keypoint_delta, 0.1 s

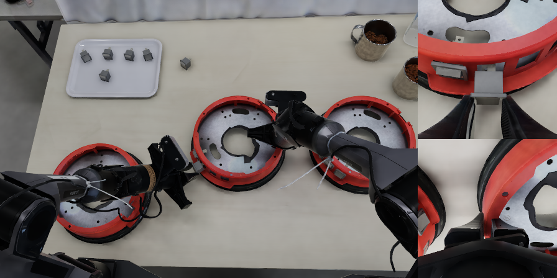R 121 790 326, 3 97 26, -100 0 9, 8. L -95 802 254, 58 74 33, 50 -1 -86, 23. Camera 853, -6 92 39, 100 7 0

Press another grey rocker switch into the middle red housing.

R501509499496502493512502493 L505499502497500507503500495
